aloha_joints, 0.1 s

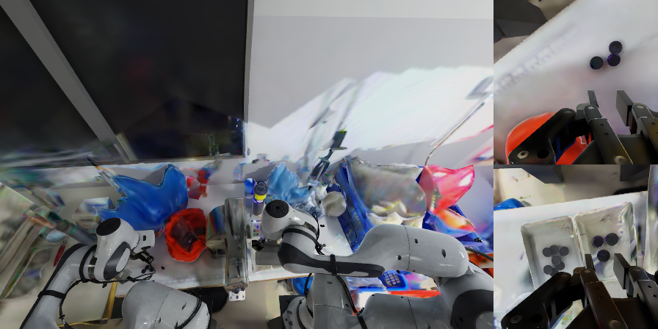R joints 78 -58 -45 -168 -37 111 66, 209 -80 194, -7 0 -100, 0 100 0, 27. L joints -17 -78 78 -169 75 99 21, 199 447 109, -2 -1 -100, 47 88 -2, 28. Camera -52 35 1065, 65 -3 -76, 0 -100 3
[-0.293, -1.354, 1.366, -2.942, 1.302, 1.724, 0.370, 0.31, 1.367, -1.019, -0.791, -2.930, -0.653, 1.934, 1.148, 0.31]

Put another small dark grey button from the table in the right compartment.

[-0.293, -1.328, 1.507, -2.906, 1.441, 1.787, 0.429, 0.31, 1.367, -1.012, -0.795, -2.936, -0.655, 1.945, 1.149, 0.31]
